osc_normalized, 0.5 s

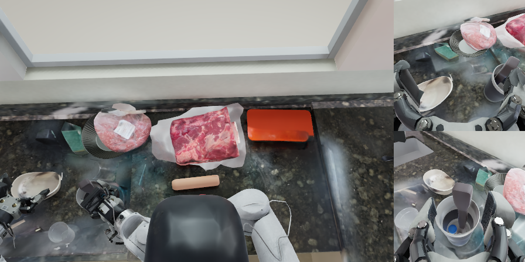R 345 309 232, 64 75 -17, 76 -65 0, 68. L 365 481 289, 90 -33 -28, -34 -94 0, 120. Camera 41 -13 1262, 44 -2 -90, -4 -100 0

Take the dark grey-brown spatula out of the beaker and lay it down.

[0.030, 0.021, -0.045, 0.037, -0.034, -0.002, -0.03, 0.000, 0.000, 0.000, 0.000, 0.000, 0.000, -1.00]
